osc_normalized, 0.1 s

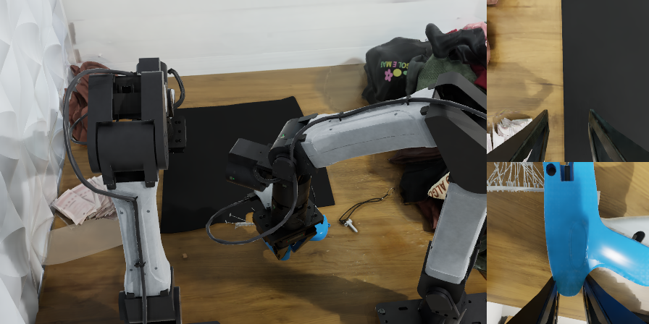R 136 7 69, 0 1 -100, 37 -93 -1, 28. L 421 213 69, 47 -3 -88, -5 -100 0, 44. Camera -444 143 869, 71 -8 -70, -11 -99 0

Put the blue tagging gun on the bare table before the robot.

[-0.006, 0.003, -0.017, -0.003, 0.001, 0.009, 0.76, 0.000, 0.000, 0.000, 0.000, 0.000, 0.000, 0.11]
